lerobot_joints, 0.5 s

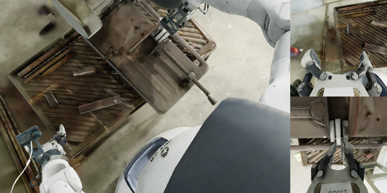R joints -31 -29 7 -60 -97 -57 -28, 458 -381 81, 15 48 -87, 98 2 18, 13. L joints 106 -84 -88 -108 84 -8 -40, 450 237 125, 80 -13 -59, -18 -98 -3, 126. Camera 145 43 1112, 16 -15 -98, -69 -73 0
{"right_j1.pos": -30.6, "right_j2.pos": -28.7, "right_j3.pos": 7.1, "right_j4.pos": -60.2, "right_j5.pos": -97.1, "right_j6.pos": -56.7, "right_j7.pos": -27.7, "right_grip.pos": 10, "left_j1.pos": 105.8, "left_j2.pos": -84.2, "left_j3.pos": -87.7, "left_j4.pos": -108.5, "left_j5.pos": 84.0, "left_j6.pos": -8.1, "left_j7.pos": -39.9, "left_grip.pos": 100}

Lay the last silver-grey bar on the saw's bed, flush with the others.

{"right_j1.pos": -28.5, "right_j2.pos": -29.1, "right_j3.pos": 4.0, "right_j4.pos": -59.5, "right_j5.pos": -96.4, "right_j6.pos": -56.4, "right_j7.pos": -27.9, "right_grip.pos": 0, "left_j1.pos": 105.8, "left_j2.pos": -84.2, "left_j3.pos": -87.7, "left_j4.pos": -108.5, "left_j5.pos": 84.0, "left_j6.pos": -8.1, "left_j7.pos": -39.9, "left_grip.pos": 100}
